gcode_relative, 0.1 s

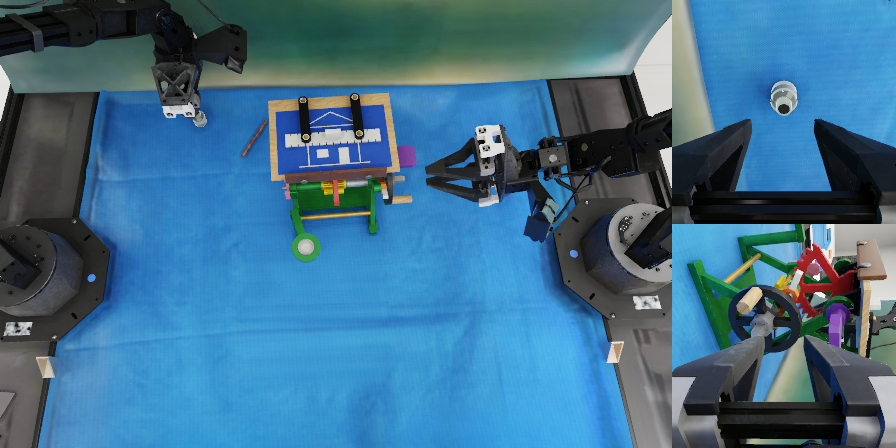R 111 -163 127, -2 97 -24, 11 24 96, 29. L 308 241 68, 0 1 -100, -100 -3 0, 47. Camera -207 3 771, 36 -1 -93, -3 -100 0

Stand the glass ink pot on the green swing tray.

T1 G91 G1 X-1.5 Y-0.1 Z-2.5 A-0.3 B-0.2 C0.1 S30.2
T2 G91 G1 X0.0 Y0.0 Z0.0 A0.0 B0.0 C0.0 S45.8
